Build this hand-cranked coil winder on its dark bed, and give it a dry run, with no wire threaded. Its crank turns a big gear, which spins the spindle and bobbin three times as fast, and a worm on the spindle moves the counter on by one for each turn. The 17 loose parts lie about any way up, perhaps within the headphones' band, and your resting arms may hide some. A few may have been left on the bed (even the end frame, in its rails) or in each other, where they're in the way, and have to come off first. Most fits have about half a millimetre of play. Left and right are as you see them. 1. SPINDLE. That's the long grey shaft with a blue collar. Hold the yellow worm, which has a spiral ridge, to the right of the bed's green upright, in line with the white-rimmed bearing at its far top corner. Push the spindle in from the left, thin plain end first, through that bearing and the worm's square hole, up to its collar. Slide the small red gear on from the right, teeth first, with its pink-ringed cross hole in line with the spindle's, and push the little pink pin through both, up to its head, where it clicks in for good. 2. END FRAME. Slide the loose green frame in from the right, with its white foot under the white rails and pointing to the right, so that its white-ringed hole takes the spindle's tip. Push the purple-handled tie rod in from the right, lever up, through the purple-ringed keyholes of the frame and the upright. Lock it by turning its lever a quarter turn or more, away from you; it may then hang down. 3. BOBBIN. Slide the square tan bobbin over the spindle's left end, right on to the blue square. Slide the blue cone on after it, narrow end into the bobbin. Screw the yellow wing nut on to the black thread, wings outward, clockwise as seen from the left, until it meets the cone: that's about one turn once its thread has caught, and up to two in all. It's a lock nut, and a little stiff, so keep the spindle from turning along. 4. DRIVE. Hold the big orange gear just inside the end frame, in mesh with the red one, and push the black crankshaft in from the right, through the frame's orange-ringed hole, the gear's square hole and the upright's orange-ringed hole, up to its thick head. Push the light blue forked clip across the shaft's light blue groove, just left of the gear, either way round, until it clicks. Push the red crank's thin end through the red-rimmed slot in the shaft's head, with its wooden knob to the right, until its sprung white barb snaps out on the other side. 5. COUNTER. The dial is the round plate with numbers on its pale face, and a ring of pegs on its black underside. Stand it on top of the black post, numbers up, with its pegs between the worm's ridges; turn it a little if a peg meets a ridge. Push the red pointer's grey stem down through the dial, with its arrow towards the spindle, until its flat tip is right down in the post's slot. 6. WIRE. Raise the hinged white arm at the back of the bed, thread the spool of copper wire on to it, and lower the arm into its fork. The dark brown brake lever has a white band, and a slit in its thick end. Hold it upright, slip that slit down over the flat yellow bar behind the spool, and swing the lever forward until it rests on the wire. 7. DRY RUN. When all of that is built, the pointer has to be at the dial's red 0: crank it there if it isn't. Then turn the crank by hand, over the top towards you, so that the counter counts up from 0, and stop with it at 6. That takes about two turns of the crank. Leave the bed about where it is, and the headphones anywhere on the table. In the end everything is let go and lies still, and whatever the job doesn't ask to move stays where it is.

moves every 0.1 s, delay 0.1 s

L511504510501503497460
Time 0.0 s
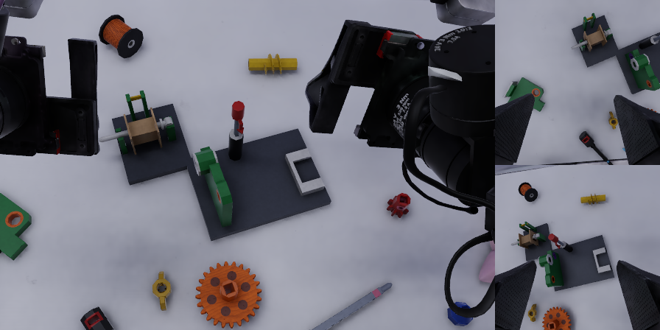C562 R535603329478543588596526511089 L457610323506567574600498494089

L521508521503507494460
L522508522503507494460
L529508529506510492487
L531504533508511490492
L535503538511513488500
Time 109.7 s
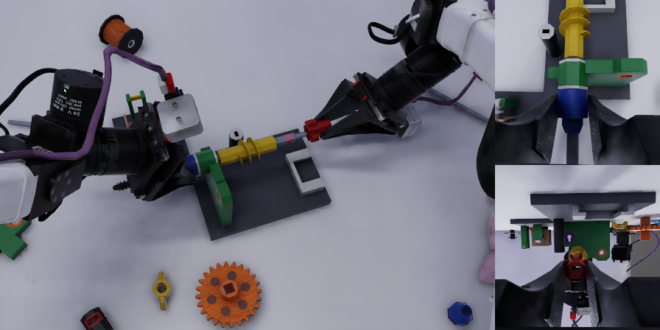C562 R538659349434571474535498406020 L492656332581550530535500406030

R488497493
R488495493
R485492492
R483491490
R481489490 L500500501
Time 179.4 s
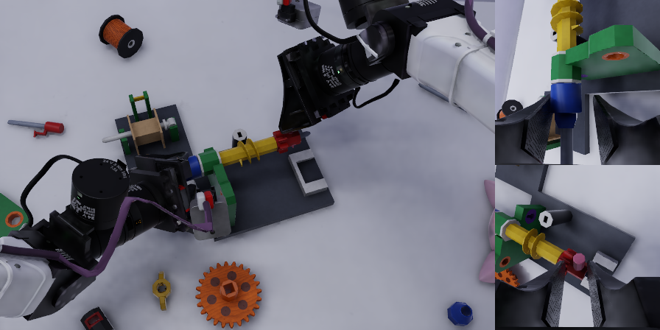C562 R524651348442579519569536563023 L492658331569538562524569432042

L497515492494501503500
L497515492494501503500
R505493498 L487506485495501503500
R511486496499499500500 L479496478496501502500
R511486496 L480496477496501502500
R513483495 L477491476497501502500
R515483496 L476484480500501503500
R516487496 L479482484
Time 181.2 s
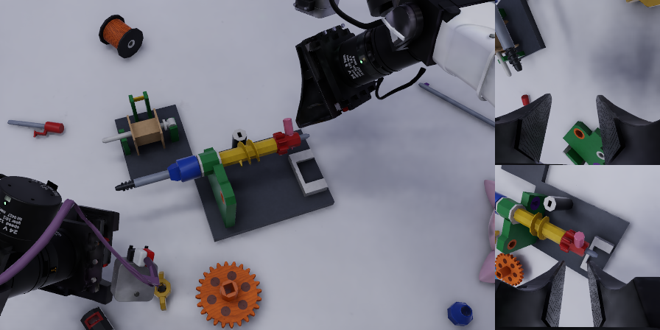C562 R529644346442579518569535564023 L458659307539580545491552415050

R499502499 L462486501499507527500
R499502500 L464487504499509526500
R500502500 L466490509498510525500
R500502500 L469494511497511525500
R500502500 L472497515495512524500
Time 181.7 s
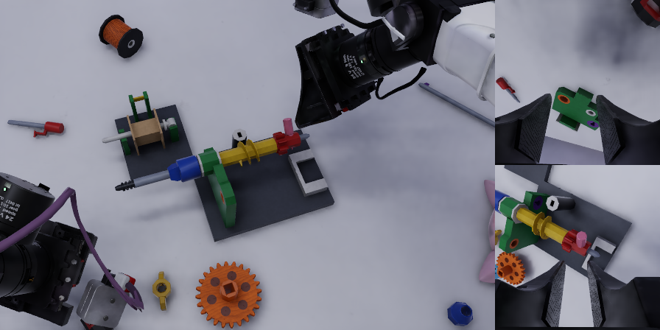C562 R528644346441579517568536564023 L445662300515594529471533410050

R500502500 L474497518495513522500
R500502500 L482493521500511516500
R500502500 L484492522501511513500
R500502500 L486491522501511512500
R500502500 L486493522500510512500
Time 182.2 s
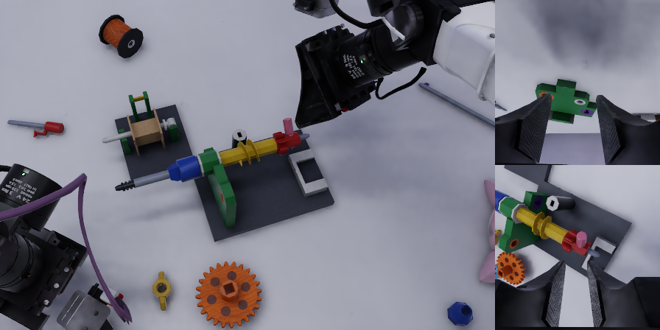C562 R528644346441579517568536564023 L437666298497599513456510411050

L489492523502509510500
L491491522503508508500
L492490522503508507500
L491491522503508507500
L491492521502508507500
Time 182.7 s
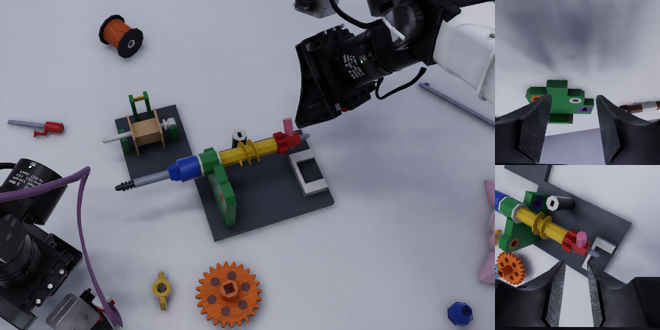C562 R528644346441579517568536564023 L433668298489599504449498414050

L490493521502508508500
L492492521503507506500
L495490522505506505500
L497489522507504503500
L498488522507504503500
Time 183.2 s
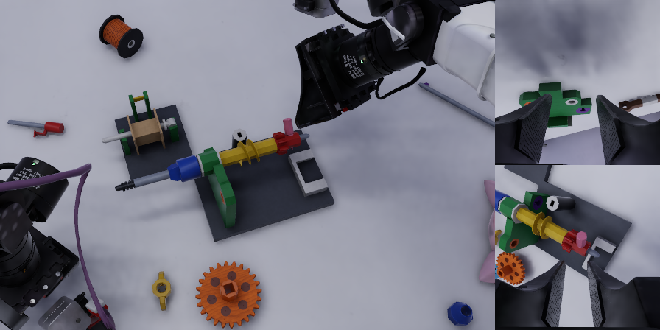C562 R528644346441579517568536564023 L431669298485599499446490417050

L498489522507504503500
L498489522507504503500
L499490520507503502500
L499494514505502501500
L500497509504501500500
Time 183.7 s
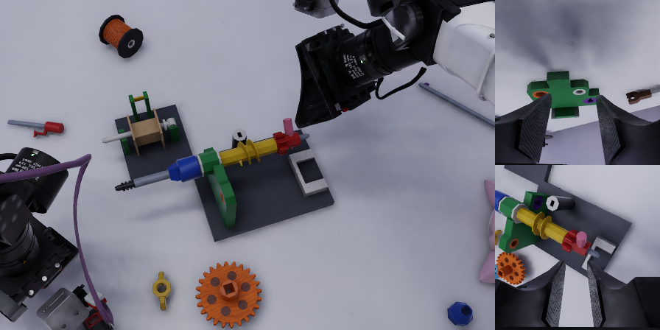C562 R528644346441579518568536564023 L430667301482598503443492418050

L501499506
L501500504
L501500502
hold
hold
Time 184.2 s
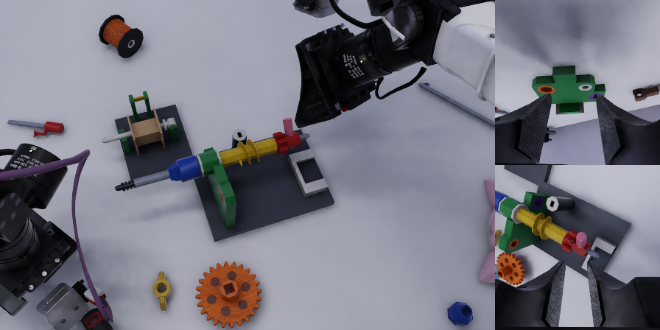C562 R528644346441579518568536564023 L430666303482598506443494418050

hold
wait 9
L500501498
L500501498
L499508502500499499494
L499514504501498499494
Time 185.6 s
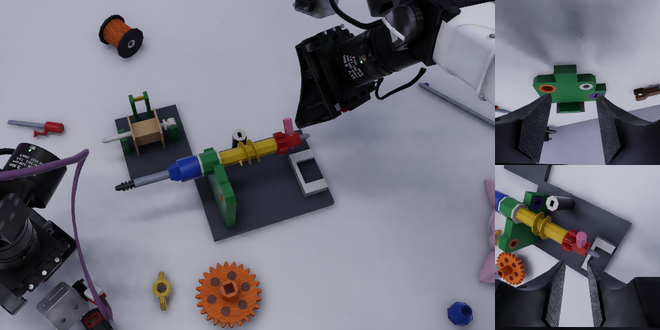C562 R528644346441579518568536564023 L430666304483598507443495418049

L499516505502498498495
L500519505
L501518505
L501517505501500499500
L501515504
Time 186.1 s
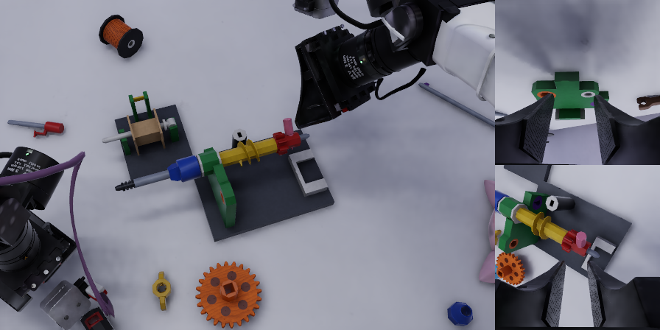C562 R528644346441579517568536564023 L429670305484598509445498417044

L500514503
L500514503
L500515502
L500514501
L500511501
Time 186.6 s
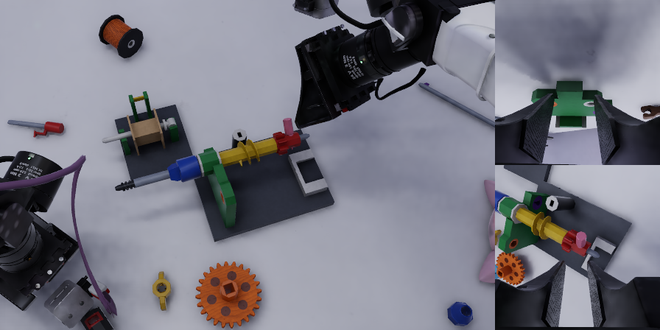C562 R528644346441579517568536564023 L429674306484598510446500416044

L501508501
L500507499
L500506498
L500506498
L500506498
